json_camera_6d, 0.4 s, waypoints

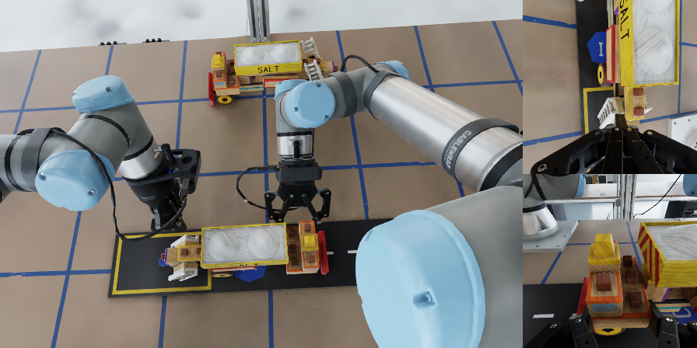R 81 131 732, 5 99 14, -100 4 4, 65. L -167 109 690, 20 71 68, -1 69 -72, 0. Camera 807, -6 -39 -92
{"right": {"position": [0.081, 0.131, 0.732], "rotation": [-0.032, 0.140, -0.990, -0.998, 0.044, 0.038], "gripper": 0.065}, "left": {"position": [-0.167, 0.109, 0.690], "rotation": [0.980, -0.134, -0.144, -0.012, 0.691, -0.723], "gripper": 0.000}}

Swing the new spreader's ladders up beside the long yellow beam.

{"right": {"position": [0.182, 0.124, 0.729], "rotation": [-0.033, 0.150, -0.988, -0.998, 0.055, 0.041], "gripper": 0.024}, "left": {"position": [-0.076, 0.096, 0.720], "rotation": [0.991, -0.105, -0.082, -0.023, 0.468, -0.883], "gripper": 0.000}}
